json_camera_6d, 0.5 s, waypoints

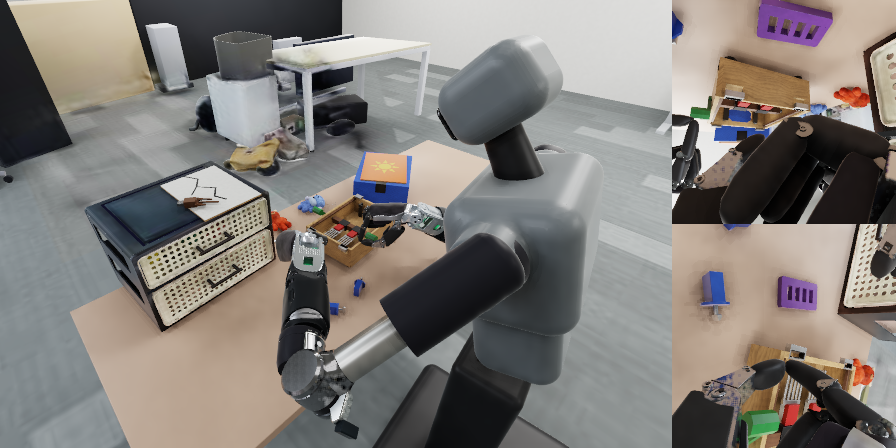R 64 46 906, -67 59 45, -70 -70 -13, 0, tips 24 39 154, 9 47 146, -2 34 79, -16 33 80, -26 24 71. L -66 37 858, 16 6 99, -98 -13 17, 33, tips -23 20 162, -10 62 148, 2 34 81, 17 33 81, 27 23 72. Camera 679, 0 -81 -59
{"right": {"position": [0.064, 0.046, 0.906], "rotation": [-0.240, 0.397, -0.886, -0.699, -0.704, -0.126], "gripper": 0.000, "thumb": [0.024, 0.039, 0.154], "index": [0.009, 0.047, 0.146], "middle": [-0.002, 0.034, 0.079], "ring": [-0.016, 0.033, 0.080], "little": [-0.026, 0.024, 0.071]}, "left": {"position": [-0.066, 0.037, 0.858], "rotation": [-0.133, 0.991, -0.034, -0.978, -0.125, 0.167], "gripper": 0.033, "thumb": [-0.023, 0.020, 0.162], "index": [-0.010, 0.062, 0.148], "middle": [0.002, 0.034, 0.081], "ring": [0.017, 0.033, 0.081], "little": [0.027, 0.023, 0.072]}}

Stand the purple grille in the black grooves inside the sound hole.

{"right": {"position": [0.064, 0.046, 0.906], "rotation": [-0.239, 0.397, -0.886, -0.698, -0.704, -0.127], "gripper": 0.000, "thumb": [0.024, 0.039, 0.155], "index": [0.009, 0.047, 0.145], "middle": [-0.002, 0.034, 0.079], "ring": [-0.016, 0.033, 0.080], "little": [-0.026, 0.024, 0.071]}, "left": {"position": [-0.060, 0.013, 0.891], "rotation": [-0.430, 0.895, 0.123, -0.869, -0.447, 0.211], "gripper": 0.041, "thumb": [-0.023, 0.020, 0.162], "index": [-0.010, 0.062, 0.148], "middle": [0.002, 0.034, 0.081], "ring": [0.017, 0.033, 0.081], "little": [0.027, 0.023, 0.072]}}
